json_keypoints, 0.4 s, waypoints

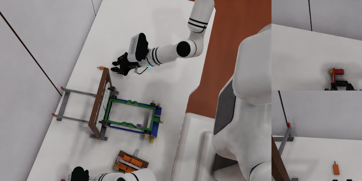R 438 -163 35, 76 8 -65, 12 -99 1, 18. L 425 286 48, 58 15 -80, 24 -97 0, 23. Camera 227 260 949, 11 -36 -93, -96 -29 0
{"right": {"points": [346.8, -173.0, 112.0, 435.7, -143.8, 34.5, 440.1, -182.0, 34.8]}, "left": {"points": [355.4, 268.7, 144.3, 430.1, 265.5, 48.1, 419.9, 307.1, 48.3]}}

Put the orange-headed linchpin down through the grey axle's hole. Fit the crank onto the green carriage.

{"right": {"points": [376.8, -168.9, 107.0, 465.9, -140.2, 29.5, 470.2, -177.9, 29.8]}, "left": {"points": [379.3, 275.7, 129.3, 456.4, 263.3, 33.0, 441.5, 323.6, 33.4]}}
